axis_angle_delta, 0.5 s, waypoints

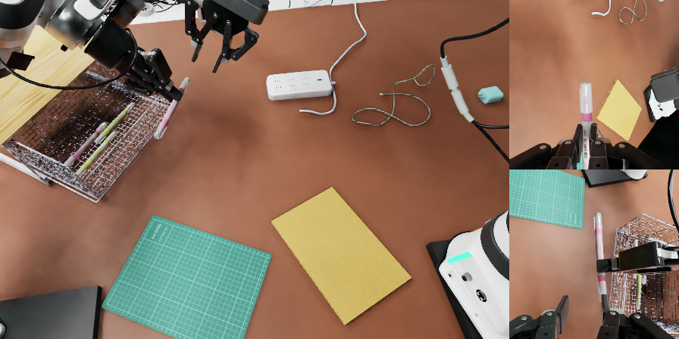R 383 -20 300, -16 49 -86, 39 83 41, 40. L 357 55 245, -28 -64 -72, -30 -65 69, 12. Camera -133 -55 716, 53 -5 -85, -13 -99 -3

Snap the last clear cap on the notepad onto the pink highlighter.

right position: -2.7 -4.1 0.9; rotation: -0.17 -0.97 -0.17 0.5; gripper: 4.0
left position: 4.5 5.5 -2.2; rotation: 0.85 -0.47 -0.24 11.1; gripper: 0.0
